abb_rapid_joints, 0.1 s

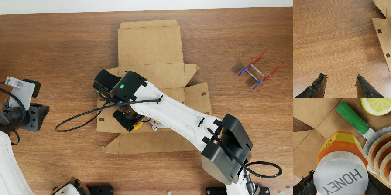R joints 54 117 104 -75 0 8, 238 77 122, 2 2 -100, 72 -69 0, 49. L joints 37 68 64 -64 27 46, 246 345 207, 54 -15 -83, -24 -97 2, 36. Camera 17 12 867, 36 3 -93, 0 -100 -3
T_ROB_R: MoveAbsJ [53.8,117.2,104.3,-74.6,0.3,8.0], vmax, fine, tool0;
T_ROB_R: g_MoveTo 48.6;
T_ROB_L: MoveAbsJ [37.0,68.0,64.3,-64.3,26.6,45.9], vmax, fine, tool0;
T_ROB_L: g_MoveTo 36.4;

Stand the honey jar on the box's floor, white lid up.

T_ROB_R: MoveAbsJ [53.8,116.3,100.5,-70.9,0.3,8.0], vmax, fine, tool0;
T_ROB_R: g_MoveTo 37.4;
